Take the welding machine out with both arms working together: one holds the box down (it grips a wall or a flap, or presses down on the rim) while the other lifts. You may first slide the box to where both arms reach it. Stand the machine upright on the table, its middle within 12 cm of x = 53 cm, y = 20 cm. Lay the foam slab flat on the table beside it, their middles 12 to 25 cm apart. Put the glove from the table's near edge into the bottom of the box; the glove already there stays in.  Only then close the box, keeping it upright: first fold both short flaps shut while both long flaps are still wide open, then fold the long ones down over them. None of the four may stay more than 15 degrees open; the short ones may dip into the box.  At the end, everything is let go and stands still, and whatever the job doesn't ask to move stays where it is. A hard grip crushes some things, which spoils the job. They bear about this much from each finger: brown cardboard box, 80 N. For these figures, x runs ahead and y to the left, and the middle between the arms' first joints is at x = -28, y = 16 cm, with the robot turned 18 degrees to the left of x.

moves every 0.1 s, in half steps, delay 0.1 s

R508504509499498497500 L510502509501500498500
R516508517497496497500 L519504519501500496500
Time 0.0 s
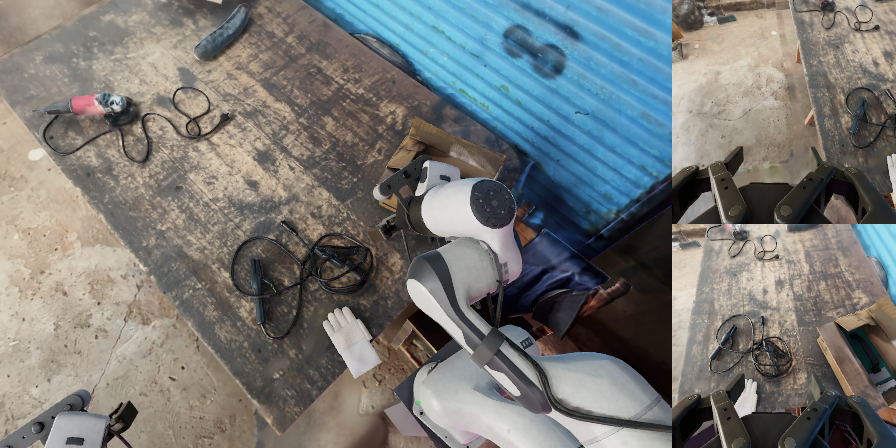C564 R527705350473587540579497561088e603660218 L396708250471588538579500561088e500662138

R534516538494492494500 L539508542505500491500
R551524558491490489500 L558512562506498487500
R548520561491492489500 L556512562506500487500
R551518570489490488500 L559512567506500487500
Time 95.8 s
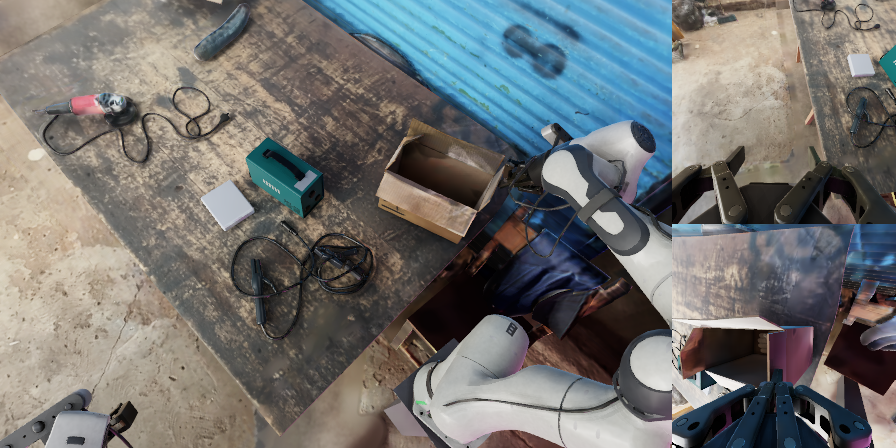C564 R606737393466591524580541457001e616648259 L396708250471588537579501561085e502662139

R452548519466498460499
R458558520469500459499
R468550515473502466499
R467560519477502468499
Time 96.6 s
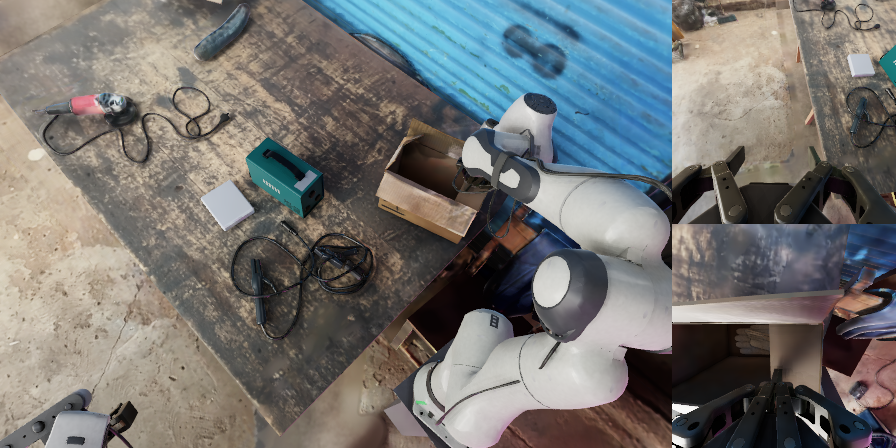C564 R590753398491600504587510452001e592637285 L396708250471588537579501561085e502662139

R493500515493500483499e437494533
R490478513495502490499
R483442516496502492499
R476414518496502492499
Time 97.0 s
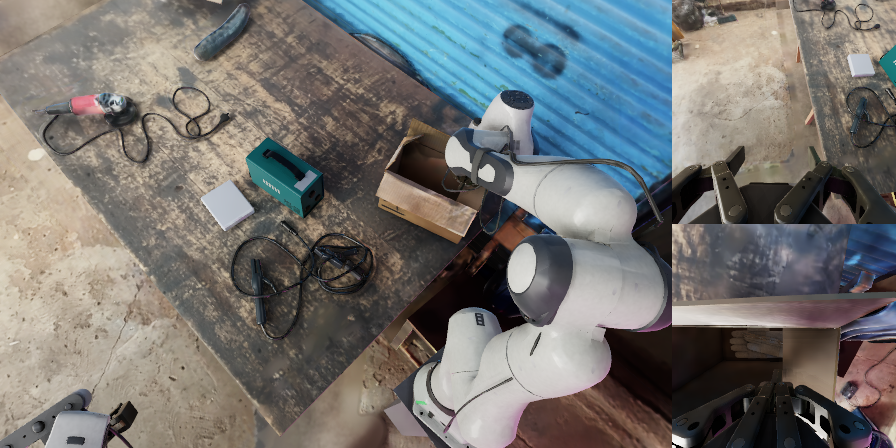C564 R587755401496600502588504453001e585636290 L396708250471588537579501561085e502662139

R456390522494502492499e363488503
R446376525494498486499e330492500
R420378534497496484499
R403382541497496489499
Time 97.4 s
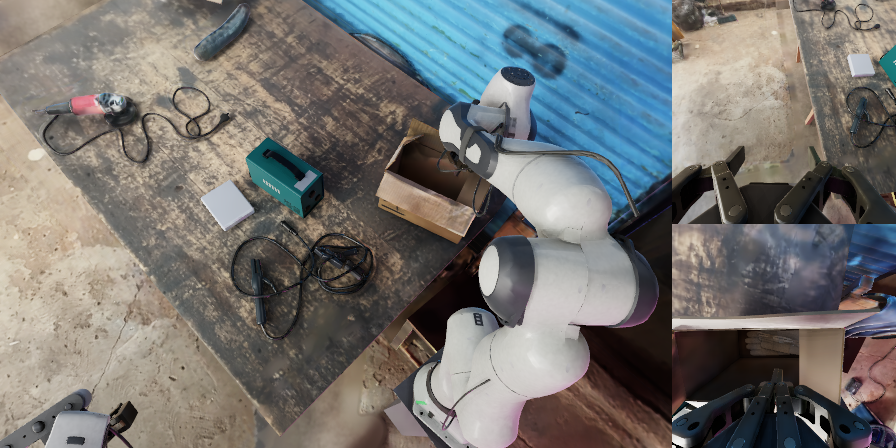C564 R581742406495600502587505451001e575635291 L396708249471588537579501561085e502662139

R402412539497496491499e395510520
R407440536493500496499
R417462531493502496499
R421484532492500493499
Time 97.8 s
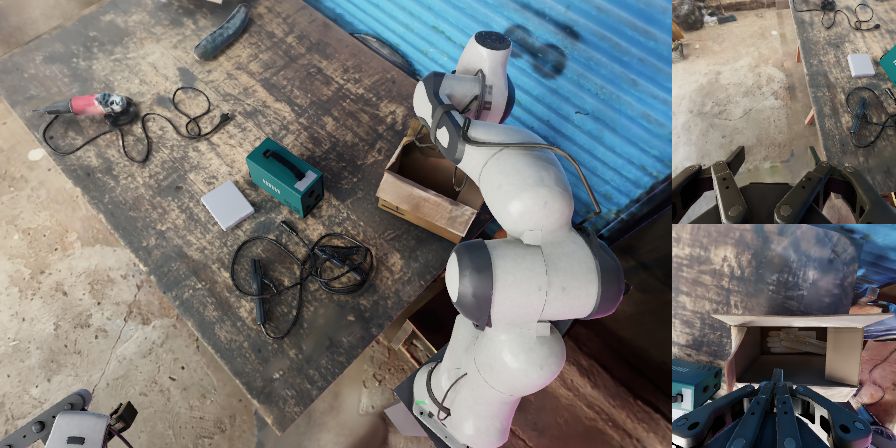C564 R567727414497600504588505452001e564635292 L396708249471588537579501561085e502662139

R415500536490498493499
R408510538490498493499
R435518528490498493499
R434530530490496491499
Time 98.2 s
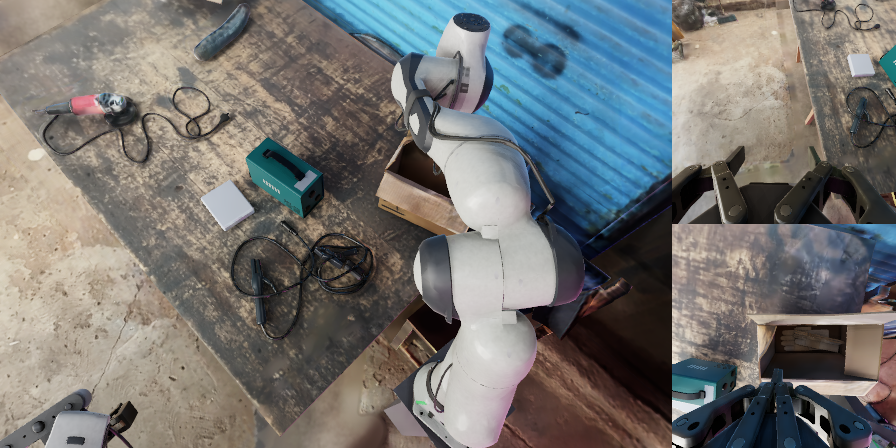C564 R555722420497600505587505451001e554638296 L396708249471588537579501561085e502662139

R427536532490498493499
R416538535489498495499
R415556536489498495499
R418574535489498495499e426560563
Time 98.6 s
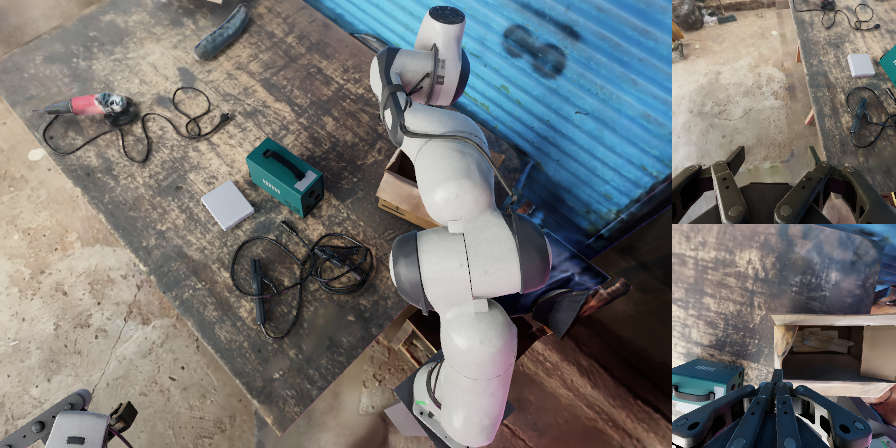C564 R546723425498600505588504452001e546642301 L396708249471588537579501561085e502662139

R430584530489500495499e433558559
R450600520489500496499
R466612515490500497499
R499606497492500498499
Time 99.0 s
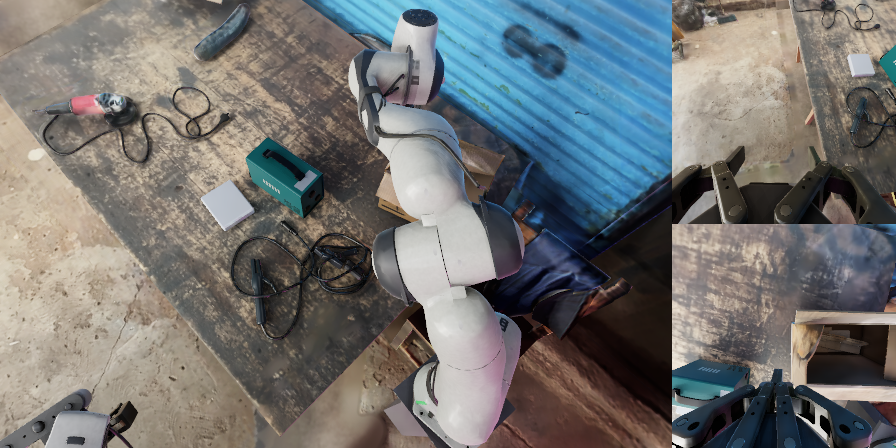C564 R537730429499600503588502452001e540646306 L396708249471588537579501561085e502662139

R524596482492500500499
R547590464493498502499
R561582452492498504499
R556572448492496504499
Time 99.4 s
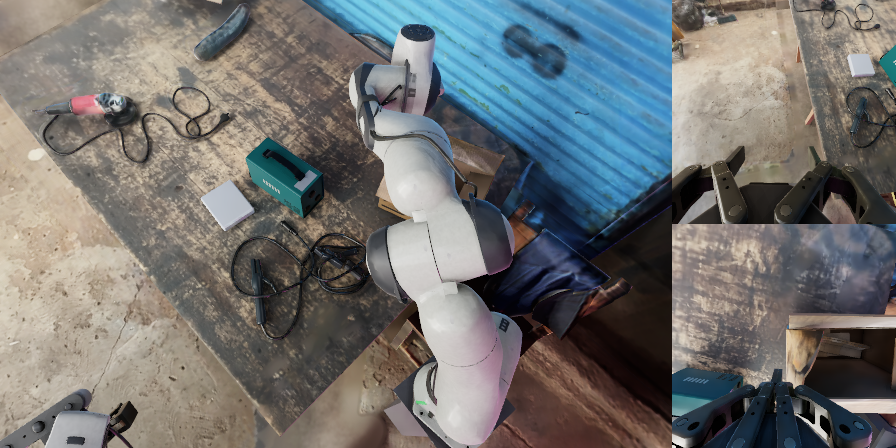C564 R542739429502600503587500451001e539648307 L396708249471588537579501561085e502662139

R547576443492496506499
R537582440494494506499
R520572448494494506499
R511566451494494506499
